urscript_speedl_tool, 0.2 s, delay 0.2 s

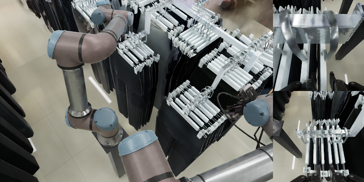R 400 805 430, -29 88 37, 78 0 62, 21. L -114 991 967, 26 90 -34, -79 -1 -61, 29. Camera 2127, 0 84 55, 100 0 0

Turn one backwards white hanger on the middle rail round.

speedl(in_tool([0.000, 0.000, 0.000, 0.00, 0.00, 0.00]), a=5) # right
rq_move(196) # right
speedl(in_tool([0.002, -0.001, 0.001, 0.00, 0.00, 0.00]), a=5) # left
rq_move(170) # left
